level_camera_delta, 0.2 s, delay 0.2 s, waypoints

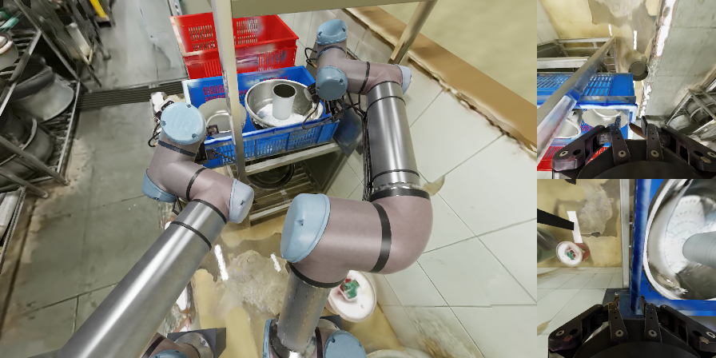R 266 522 625, 31 94 12, -34 -1 94, 43. L -216 500 475, -23 75 62, -94 -2 -33, 43. Camera 1432, 4 85 53, 100 -4 0

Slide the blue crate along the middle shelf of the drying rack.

R500503511500499500501 L501503509500500500501
